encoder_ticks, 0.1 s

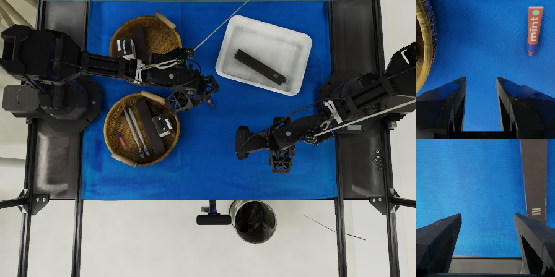R joints 27 2 23 8 75 27, -162 -208 111, -3 -21 -98, 100 -5 -2, 46. L joints -3 15 6 0 71 -123, -23 55 104, 0 3 -100, 49 -87 -3, 25. Camera -235 11 958, 12 -1 -99, 0 -100 1
2359,2069,2315,2142,2898,2356,46,2018,2224,2114,2048,2852,654,25

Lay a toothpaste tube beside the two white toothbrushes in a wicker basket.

2337,2044,2366,2108,2852,2299,46,2041,2269,2046,2049,2858,660,26
